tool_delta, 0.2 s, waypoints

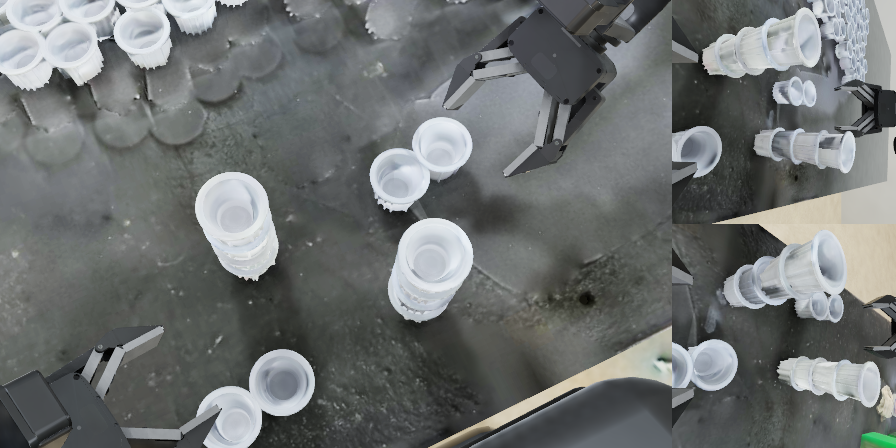R 132 638 290, -61 64 -46, -60 0 80, 76. L -125 636 77, 69 49 54, 61 1 -79, 74. Camera 753, 0 95 31, 100 0 0

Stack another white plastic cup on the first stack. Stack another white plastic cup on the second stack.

R490512500500500500499 L484517498499499499498
